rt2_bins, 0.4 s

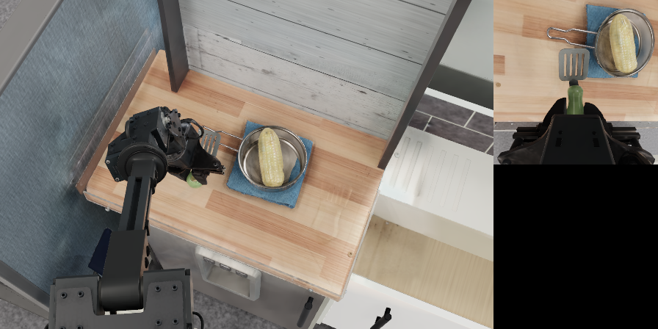R 252 86 88, 16 -19 -97, 13 -97 21, 22. Camera -17 -105 850, 37 16 -92, 39 -92 0

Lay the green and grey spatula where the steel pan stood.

0 112 185 103 126 128 138 255
